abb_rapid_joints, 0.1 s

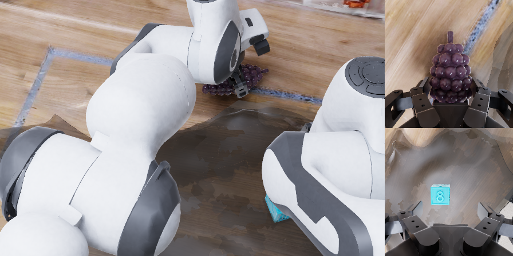R joints 15 2 0 -134 0 136 30, 490 -119 190, 0 0 -100, -87 -49 0, 85. L joints -14 58 3 -71 -18 137 12, 763 63 32, 12 -19 -98, -85 -53 0, 61. Camera 107 11 1045, 45 10 -89, 22 -98 0
T_ROB_R: MoveAbsJ [14.8,1.7,0.5,-133.9,0.1,135.7,30.4], vmax, fine, tool0;
T_ROB_R: g_MoveTo 84.6;
T_ROB_L: MoveAbsJ [-14.1,57.6,3.1,-71.2,-17.5,136.6,12.2], vmax, fine, tool0;
T_ROB_L: g_MoveTo 60.9;

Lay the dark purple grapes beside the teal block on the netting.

T_ROB_R: g_MoveTo 84.9;
T_ROB_L: MoveAbsJ [-14.2,57.7,3.1,-71.2,-17.5,136.6,12.2], vmax, fine, tool0;
T_ROB_L: g_MoveTo 20.0;
